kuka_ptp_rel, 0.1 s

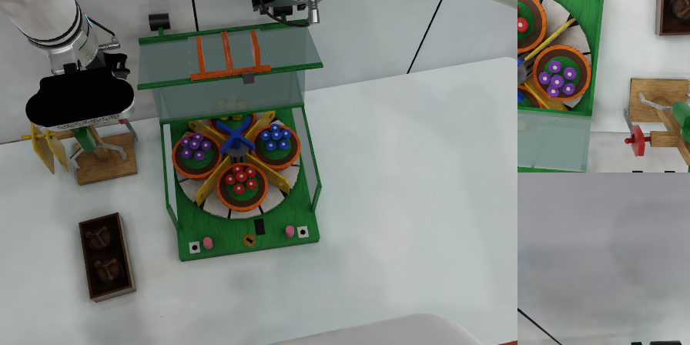R joints 91 87 -140 -51 69 69 56, 567 -88 287, 53 -1 -85, -4 -100 -1, 43. L joints -82 -84 139 40 -82 -72 144, 532 166 223, 31 1 -95, -4 100 0, 21. Camera 103 35 782, 42 -8 -90, -19 -98 0

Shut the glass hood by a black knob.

R: PTP_REL {A1 -0.03, A2 0.44, A3 -0.06, A4 0.70, A5 -0.08, A6 -0.39, A7 -0.32}
R: GRIP(43.7)
L: PTP_REL {A1 0.04, A2 0.02, A3 -0.04, A4 -0.07, A5 -0.04, A6 0.00, A7 0.03}
L: GRIP(20.2)
